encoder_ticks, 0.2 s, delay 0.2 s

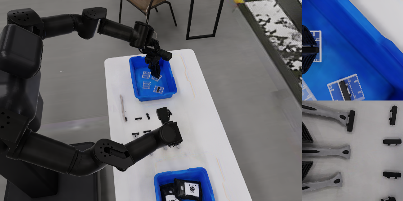R joints -63 -15 81 -46 -7 11 61, 525 -50 21, -6 37 -93, 98 18 0, 29. L joints -69 38 -86 -45 35 40 -44, 566 379 30, 16 -13 -98, -70 -72 -2, 11. Camera 377 -625 1163, 9 59 -81, 99 -16 0
1337,1877,2971,1529,1974,2171,2745,29,1259,2476,1066,1535,2444,2503,1544,11

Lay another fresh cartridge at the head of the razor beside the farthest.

1337,1879,2971,1532,1974,2170,2743,30,1180,2603,990,1216,2339,2410,1480,0
